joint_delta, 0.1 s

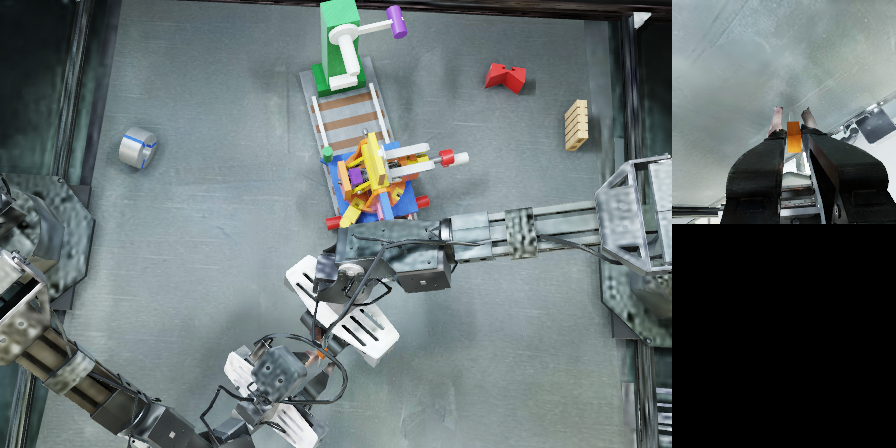R joints 5 25 -5 24 64 130, -132 17 88, -37 8 -93, -65 -74 19, 9. L joints -40 27 13 67 63 -136, -150 23 54, 56 -61 -56, 64 75 -17, 15. Camera -184 7 948, 25 1 -97, 5 -100 1

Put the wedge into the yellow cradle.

R500500500500500500491 L478484503483522506501
